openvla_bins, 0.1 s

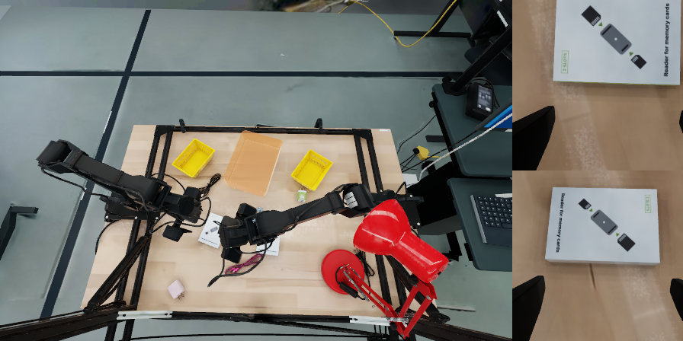R -88 217 836, -51 20 83, 32 -86 40, 80. L -225 180 864, 36 51 78, -34 85 -39, 80. Camera 928, 0 -42 -91

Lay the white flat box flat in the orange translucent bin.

129 131 130 128 128 128 255 128 128 128 128 128 128 255
